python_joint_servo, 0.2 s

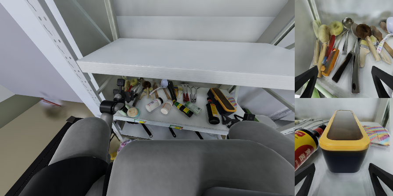R joints 28 16 54 -98 22 0 -49, 396 -552 34, 98 -7 -16, -8 -100 0, 89. L joints 21 23 9 -150 23 56 1, 523 205 158, 90 -14 -41, -14 -99 1, 89. Torso joints 600. Base. Camera 65 59 563, 70 -1 -72, -1 -100 0
right.servo_j([0.486, 0.277, 0.946, -1.703, 0.390, 0.006, -0.857])
right.gripper.move(0.089)
left.servo_j([0.374, 0.399, 0.157, -2.611, 0.401, 0.979, 0.016])
left.gripper.move(0.089)
torso.move(0.600)
base.move(0.000, 0.000, 0.000)

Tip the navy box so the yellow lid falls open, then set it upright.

right.servo_j([0.419, 0.297, 0.905, -1.636, 0.365, -0.005, -0.831])
